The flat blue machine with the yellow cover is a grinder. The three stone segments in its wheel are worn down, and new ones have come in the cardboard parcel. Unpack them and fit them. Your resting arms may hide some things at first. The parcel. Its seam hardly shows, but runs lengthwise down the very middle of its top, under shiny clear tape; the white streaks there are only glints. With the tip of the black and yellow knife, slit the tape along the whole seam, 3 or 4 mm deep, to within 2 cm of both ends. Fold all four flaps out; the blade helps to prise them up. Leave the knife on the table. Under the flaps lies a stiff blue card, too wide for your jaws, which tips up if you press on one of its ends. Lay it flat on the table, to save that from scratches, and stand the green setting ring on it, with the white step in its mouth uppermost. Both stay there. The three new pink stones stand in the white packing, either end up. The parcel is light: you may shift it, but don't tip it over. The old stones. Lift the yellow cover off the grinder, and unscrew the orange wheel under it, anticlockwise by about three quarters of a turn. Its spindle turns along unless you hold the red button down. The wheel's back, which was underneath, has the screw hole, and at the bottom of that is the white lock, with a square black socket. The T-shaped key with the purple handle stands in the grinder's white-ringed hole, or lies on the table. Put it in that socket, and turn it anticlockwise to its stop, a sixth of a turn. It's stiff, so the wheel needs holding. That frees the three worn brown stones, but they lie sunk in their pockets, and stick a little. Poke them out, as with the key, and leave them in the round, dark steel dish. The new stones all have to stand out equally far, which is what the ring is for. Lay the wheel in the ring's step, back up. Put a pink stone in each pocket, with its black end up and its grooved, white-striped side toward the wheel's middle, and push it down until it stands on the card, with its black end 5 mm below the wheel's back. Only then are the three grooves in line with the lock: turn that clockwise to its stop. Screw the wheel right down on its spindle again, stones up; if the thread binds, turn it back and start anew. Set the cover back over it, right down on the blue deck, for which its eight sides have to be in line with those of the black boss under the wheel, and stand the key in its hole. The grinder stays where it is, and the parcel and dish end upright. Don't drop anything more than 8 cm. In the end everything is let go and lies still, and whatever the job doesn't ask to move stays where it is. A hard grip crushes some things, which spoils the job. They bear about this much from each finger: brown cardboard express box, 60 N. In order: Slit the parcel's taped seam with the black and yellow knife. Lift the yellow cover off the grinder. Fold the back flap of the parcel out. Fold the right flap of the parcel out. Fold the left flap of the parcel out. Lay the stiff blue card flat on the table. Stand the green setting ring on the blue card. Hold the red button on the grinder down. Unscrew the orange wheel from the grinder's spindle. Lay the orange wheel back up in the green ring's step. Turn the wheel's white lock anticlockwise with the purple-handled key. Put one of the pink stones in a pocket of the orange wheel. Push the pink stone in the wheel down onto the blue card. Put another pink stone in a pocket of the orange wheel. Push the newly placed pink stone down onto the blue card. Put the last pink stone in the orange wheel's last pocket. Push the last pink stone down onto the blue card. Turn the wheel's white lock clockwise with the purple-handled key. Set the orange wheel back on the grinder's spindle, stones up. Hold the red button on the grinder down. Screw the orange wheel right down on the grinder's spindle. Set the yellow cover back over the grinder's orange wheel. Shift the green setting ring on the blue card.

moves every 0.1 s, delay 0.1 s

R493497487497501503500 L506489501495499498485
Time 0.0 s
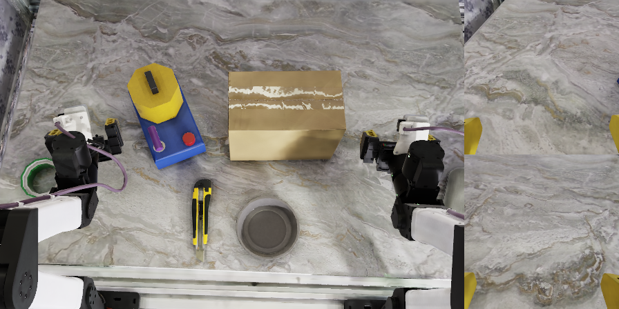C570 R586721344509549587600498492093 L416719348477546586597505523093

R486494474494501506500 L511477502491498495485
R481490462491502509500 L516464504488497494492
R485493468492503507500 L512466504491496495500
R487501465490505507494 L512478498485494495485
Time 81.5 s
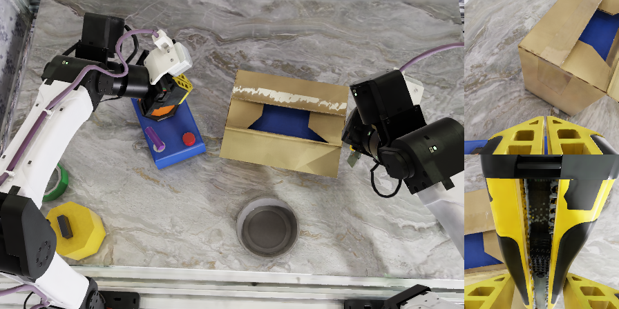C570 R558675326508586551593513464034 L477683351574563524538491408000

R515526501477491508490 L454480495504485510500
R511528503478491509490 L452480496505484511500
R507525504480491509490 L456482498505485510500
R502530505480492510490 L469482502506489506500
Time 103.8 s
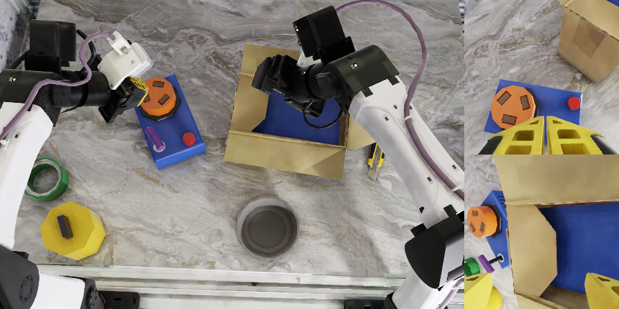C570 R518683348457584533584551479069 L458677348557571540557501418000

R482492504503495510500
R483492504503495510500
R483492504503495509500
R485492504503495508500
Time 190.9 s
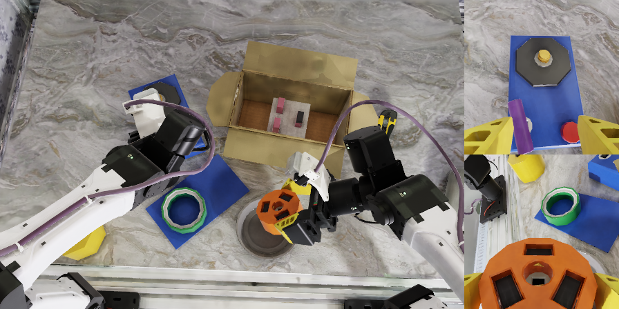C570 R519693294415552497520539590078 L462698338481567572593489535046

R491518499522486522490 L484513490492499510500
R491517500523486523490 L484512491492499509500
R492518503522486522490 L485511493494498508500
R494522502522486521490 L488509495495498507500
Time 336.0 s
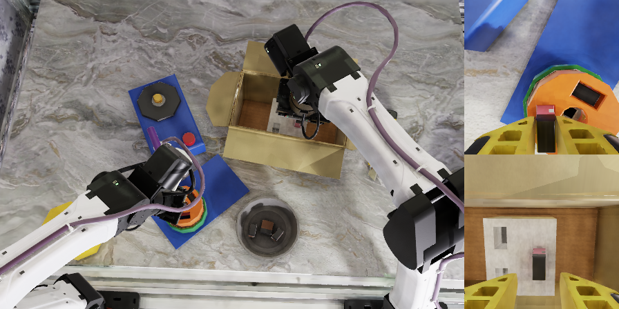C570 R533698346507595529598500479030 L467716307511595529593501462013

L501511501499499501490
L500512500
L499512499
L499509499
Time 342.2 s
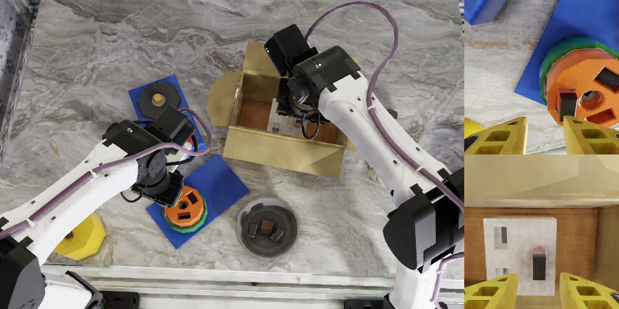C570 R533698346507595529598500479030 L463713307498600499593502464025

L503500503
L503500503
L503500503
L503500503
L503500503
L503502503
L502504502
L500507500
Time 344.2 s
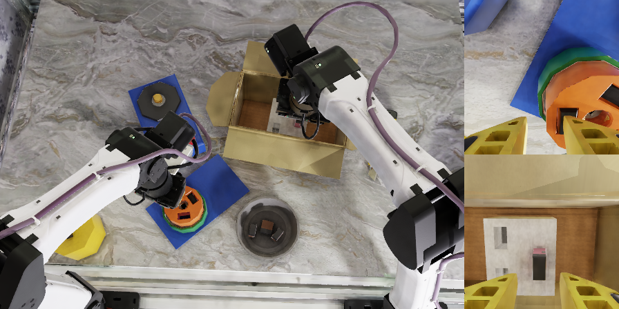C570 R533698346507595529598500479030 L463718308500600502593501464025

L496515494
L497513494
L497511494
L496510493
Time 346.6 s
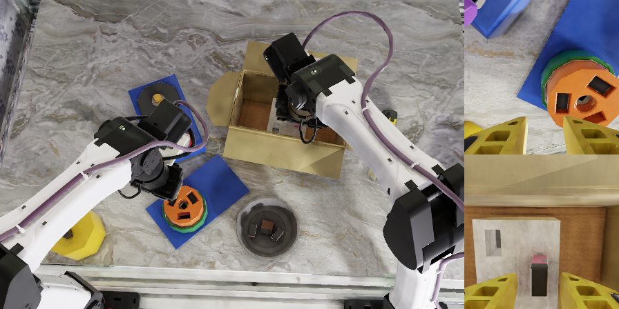C570 R533704346507596528598499479030 L463709311501600506595501468026

R499506500 L476462538525480501508
R499506500 L478461542527479501500
R500506500 L478460544529479500506
R500506499 L478459544529479500500
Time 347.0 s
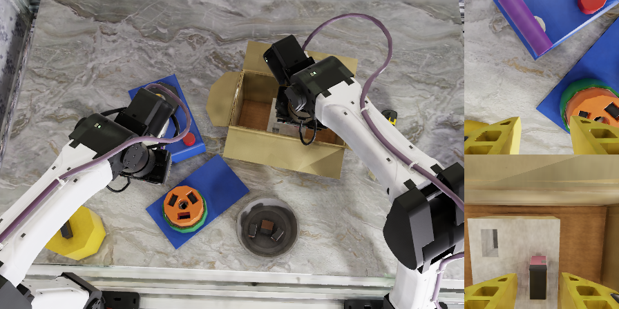C570 R533705346507596528598499479030 L457702319498597522599505485035

R500504499 L482464535524484500500
L484465532522485500500
R499498501 L485466530521486500500
R500498501 L484465529521486500500
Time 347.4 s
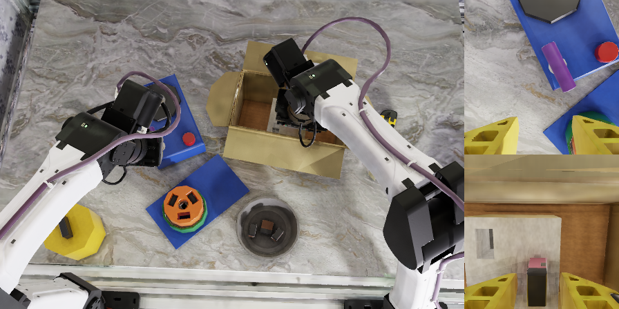C570 R533707346507596528598499479030 L453697327494593537600506500038

R500498500 L486466526520487500500
R500498499 L486467522518488500500
R501498499 L486468520517489500500
R501498499 L485469518516490500500
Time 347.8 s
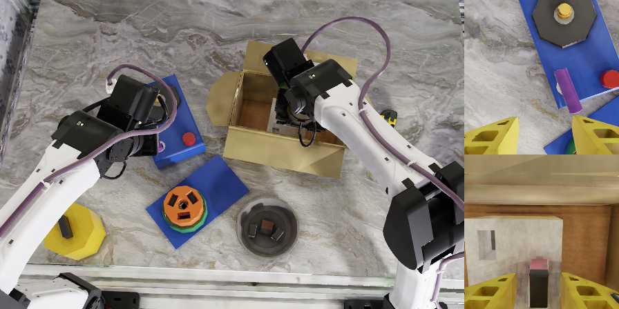C570 R533707346506596528598500479030 L451694332490589544599506509038

R501498500 L486470516515490501500
R500498500 L487470515515490501500
R500498500 L487471515515491501500
R500498500 L487472514514491500500
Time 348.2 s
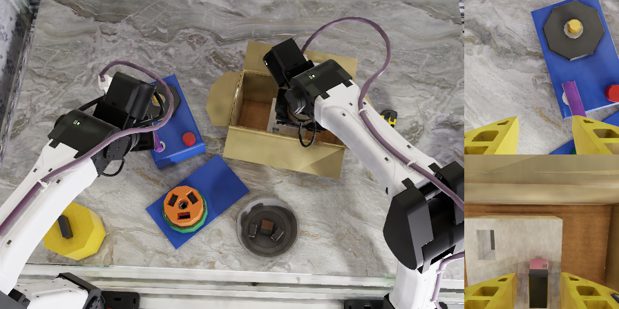C570 R533707346506596528598500479030 L449692334487587548599507515038

R500498500 L489473513513493500500
L490474511512494500500
L492474510511495500500
L493475509511495500500
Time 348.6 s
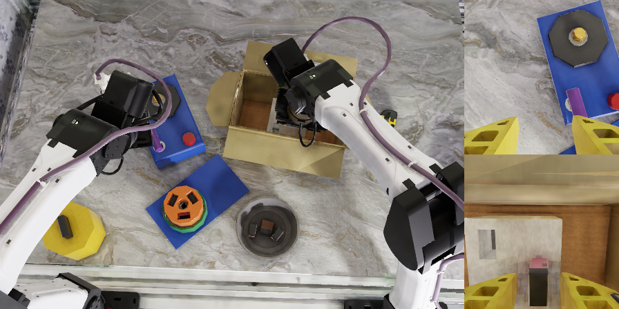C570 R533707346506596528598500479030 L448692335485586549598507518038

L493475509511495500500
L493476508510495500500
L494479507509496500500
L496485505507497500500
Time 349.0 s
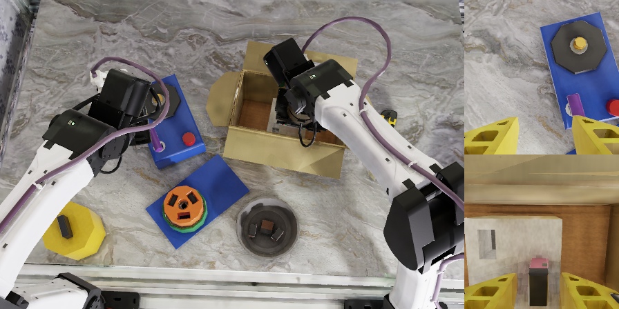C570 R533707346506596528598500479030 L447688337484583553598506520038

L498495503503499500500
hold
L500503500
L501503500
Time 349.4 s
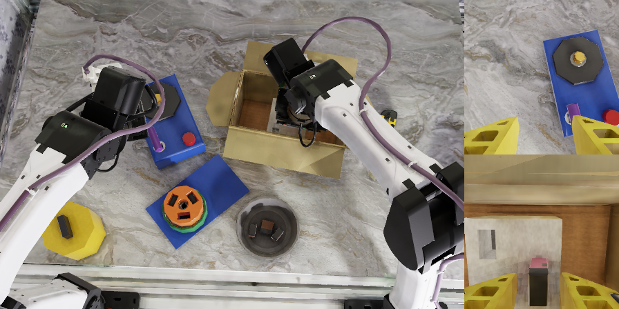C570 R533707346506596528598500479030 L446685338483580557597504523038

L501503499
L501503499
L501503499
L501503499
L501503499
L501503499
L501503499
R500499500500500500470 L501503499
R500499500500500500470 L501503499
R500499500501500500488 L501503499
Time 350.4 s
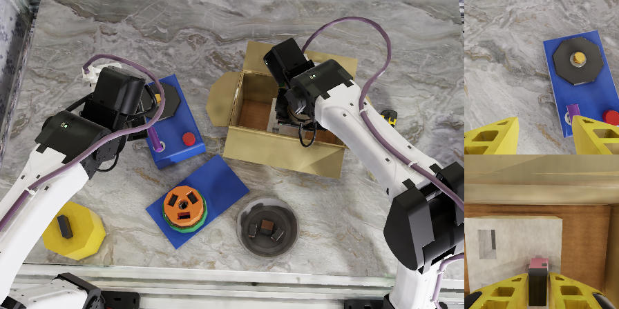C570 R533707346506596528598500479013 L446685338483580557597504523038

R500499500501500500488 L501503499
R500499500501500500488 L501503499
L501503499
L501502499
L501502499
L501502499
L500502499
R501502500 L500502499
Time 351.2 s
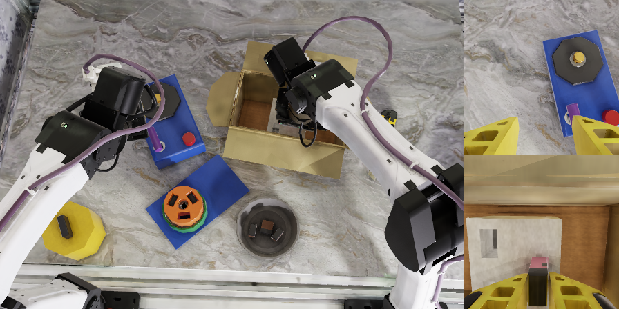C570 R533706346506596529598500479013 L446685338484580557597504523038

R501503500 L500502499
R501502500 L500502500
R501502500 L500502500
L500502500
L500502500
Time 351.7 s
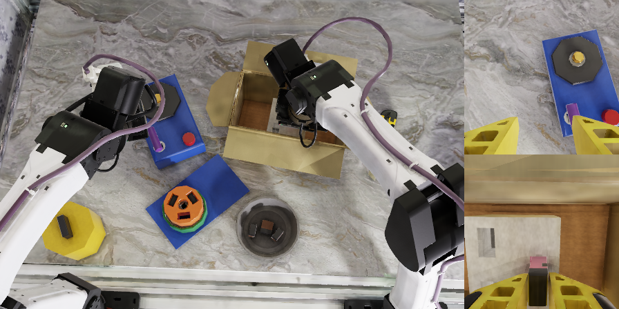C570 R533707346506596528598500479013 L446685338484580557597504522038

L500502500
hold
hold
hold
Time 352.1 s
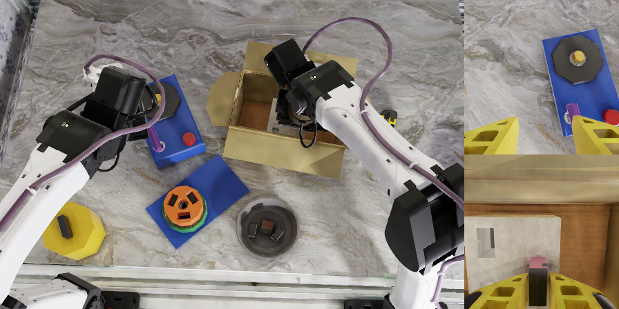C570 R533707346506596528598500479013 L446685338484581557597504522038

hold
R500493501
R500487501
R500482501
R500476501
R501473501
R501474499
R501481499
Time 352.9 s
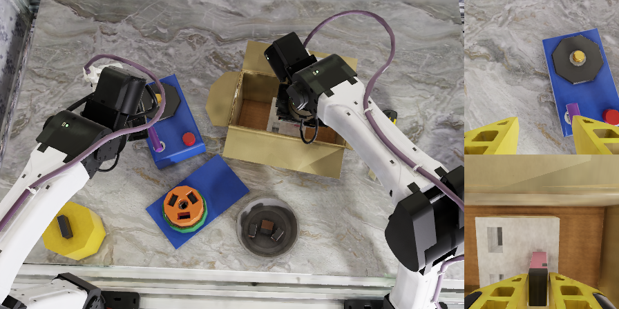C570 R532702346506595530598501479013 L446685338484581557597504522038

R501488498
R502475497500500500490
R502458496502500501490
R502442498505500502490
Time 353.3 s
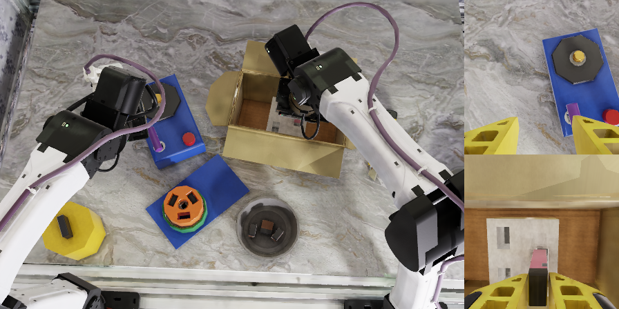C570 R532696347505595531598502479013 L446685338484581557597504522038

R503436496505500502490
R500450487502494500490
R496467479499489498490
R490489471496481495490
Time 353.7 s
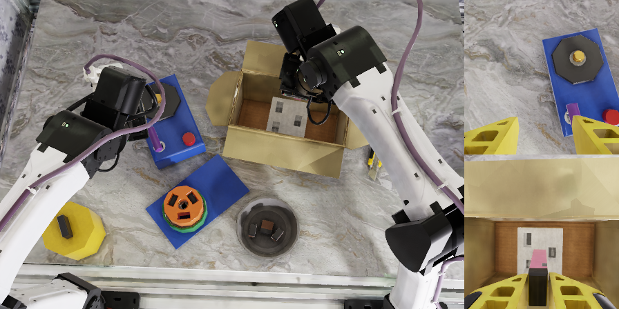C570 R531677349499591541598509481013 L446685338484581557597504522038

R482497468495476494490
R477498468495473495490
R476501468494472496490
R474504469494471496490
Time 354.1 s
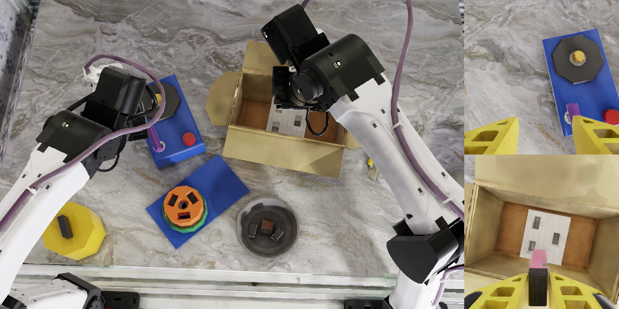C570 R526674342496592540600504501013 L446685338484581557597504522038

R473506469493471496490
R472507469494470497490
R471507469494470497490
R472509469494470498490
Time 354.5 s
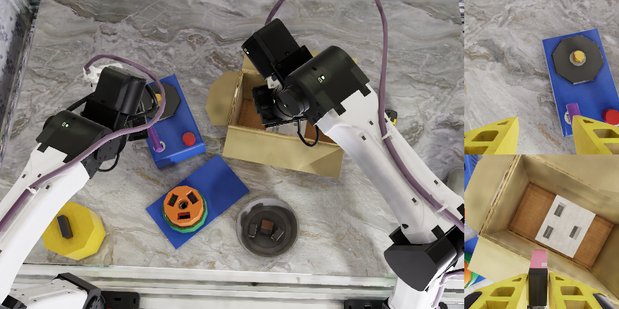C570 R518675335490593536596500527013 L446685338484581557597504522038

R471508470494470498490
R471511469495470499490
R470511469496470499490
R470514468496470500490
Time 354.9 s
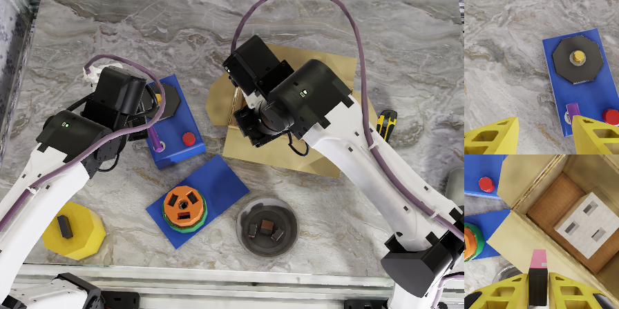C570 R510677328485594530586498551013 L446685338484581557597504522038

R468511469497470502490
R469511470498470503490
R469510469499470504490
R468511469500470504490
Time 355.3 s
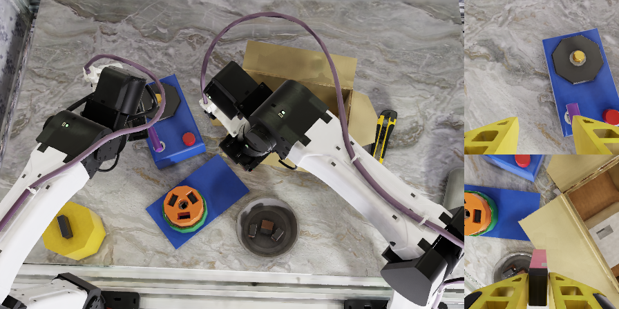C570 R504682319481596522569497573013 L446685338484581557597504522038

R467511469500470504490
R465511470499470504490
R465512471499470504490
R464514472498470504490
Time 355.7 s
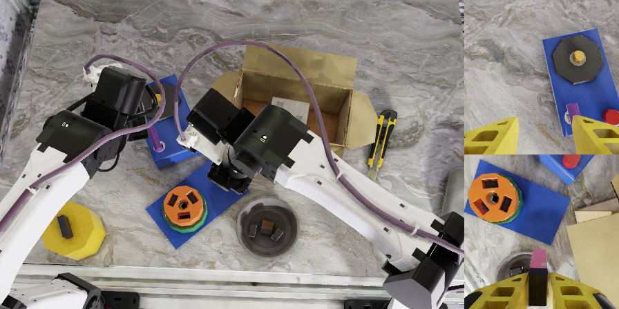C570 R496686311476596517546496588013 L446685338484581557597504522038

R462519473497470503490
R460522475496470502490
R457527476495470500490
R454529479495470499490
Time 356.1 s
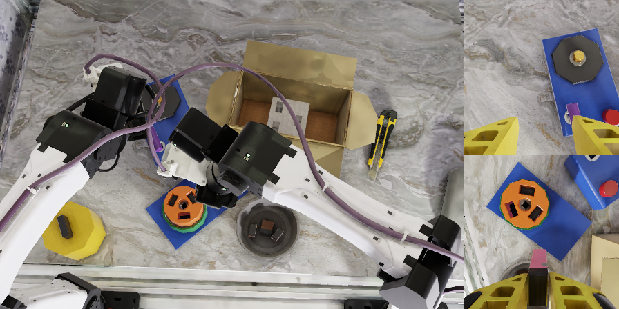C570 R488689304472595511521495598013 L446685338484581557597504522038

R454523481495471501490
R464515484495477502490
R475518486495483501490
R482521488494488500490
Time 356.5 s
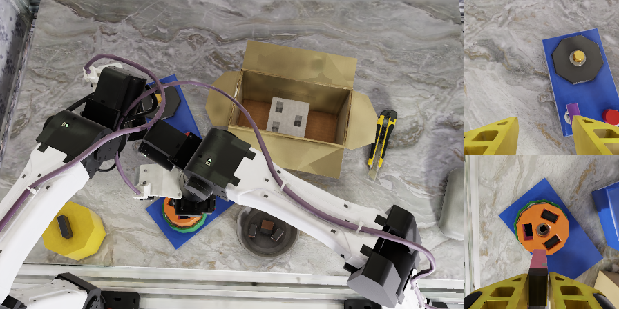C570 R478694301471596505498495600013 L446685338484581557597504522038

R485524489494491500490
R485526490494493500490
R487526491494494500490
R489528490493495500490
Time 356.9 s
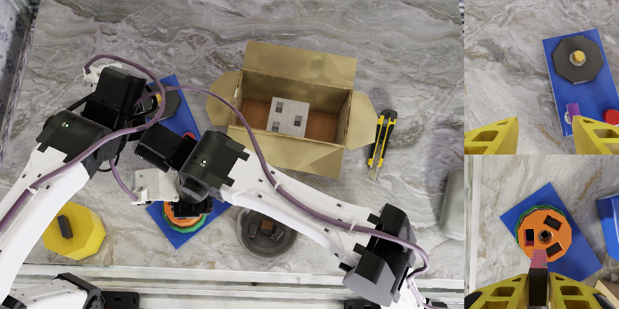C570 R476696301471596503492494600013 L446685338484581557597504522038

R490525490493496500490
R490525490493496500490
R490523491494496500490
R490524491494496500490
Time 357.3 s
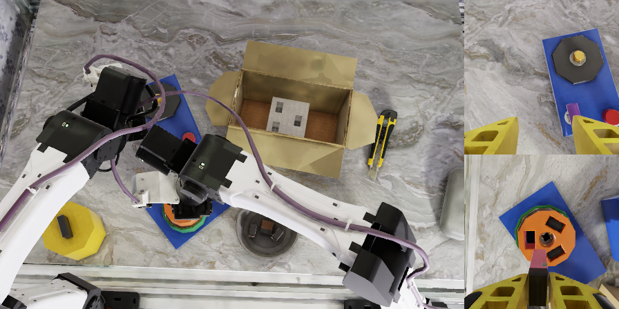C570 R476700300471596503492495599013 L446685338484581557597504522038

R491523491494497500490
R491520491494497500490
R491517491494497500490
R491515491494497500490
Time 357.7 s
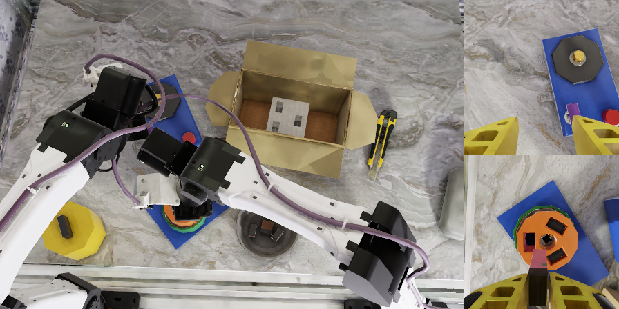C570 R476702300471596503491495599013 L446685338484581557597504522038

R491515490494497500490
R492515490494497500490
R493514491494497500490
R495511494496498499490
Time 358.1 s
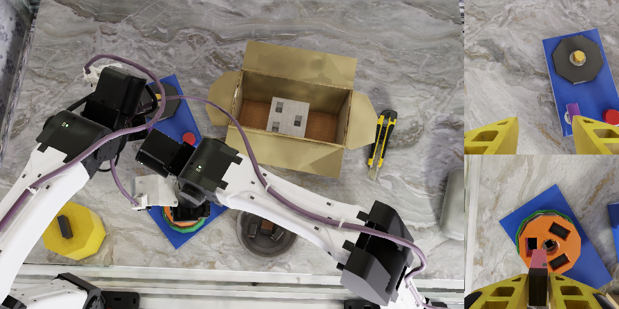C570 R474704299470595500490497599013 L446685338484581557597504522038

R498506497497499499490
R499501498
R500497499
R500496500
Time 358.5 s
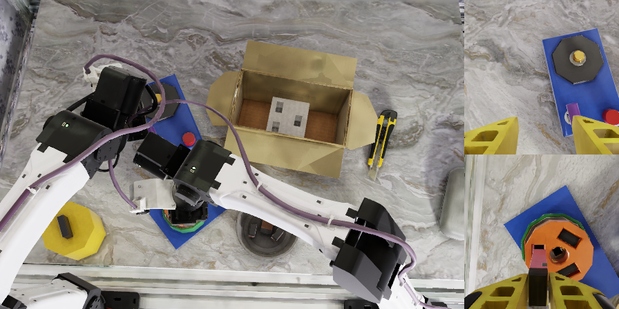C570 R473707298471596496489501599013 L446685338484581557597504522038

R500496501
R500496501
R500496501
R500496501
R501498500
R502499500
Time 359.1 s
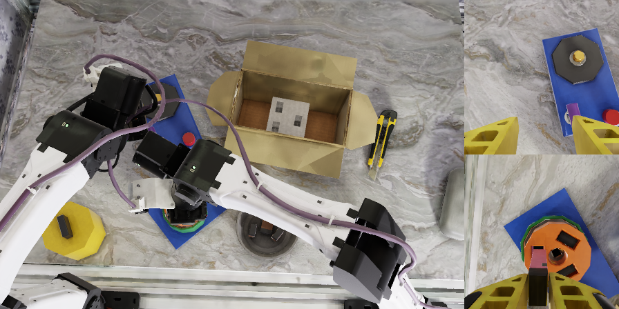C570 R473706298470595497489500599013 L446685338484581557597504522038

R503501500
R502500500
R502503499
R503506499
R503509498
R504512497
R504510497
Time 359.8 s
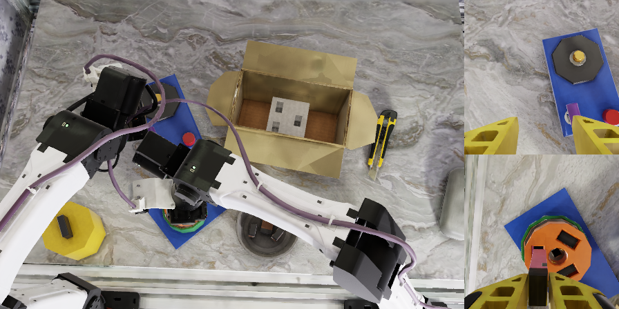C570 R473707298471596496489501599013 L446685338484581557597504522038

R501506499
R498502501502500503490
R498501501502500503490
R498500501502500503490
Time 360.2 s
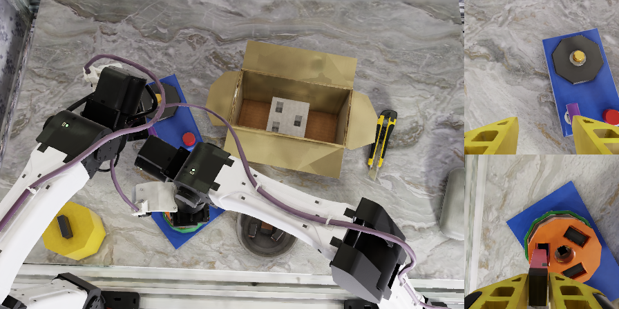C570 R474709297473596495489502599013 L446685338484581557597504522038

R498499501502500503490
R498499501
R498499501
R498500501
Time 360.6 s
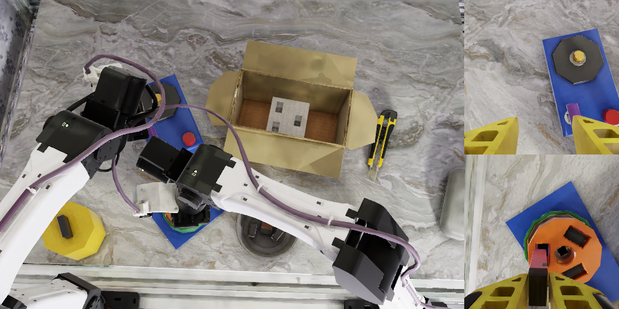C570 R474709297472596496489501599013 L446685338484581557597504522038

R498502501
R499503501
R501503500
R502503500
